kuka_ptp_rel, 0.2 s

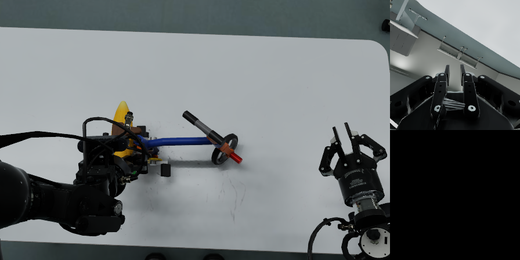R joints -3 -49 59 107 37 -8 20, 429 -339 179, 94 7 -33, -22 87 -45, 22. L joints -112 7 52 -110 1 25 24, 386 142 121, 51 1 -86, 3 -100 1, 62. Camera 158 -27 1044, 30 0 -95, 1 -100 0

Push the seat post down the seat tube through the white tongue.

R: GRIP(22.8)
L: PTP_REL {A1 -4.08, A2 1.96, A3 -0.84, A4 -4.18, A5 -0.85, A6 -0.36, A7 1.18}
L: GRIP(63.0)
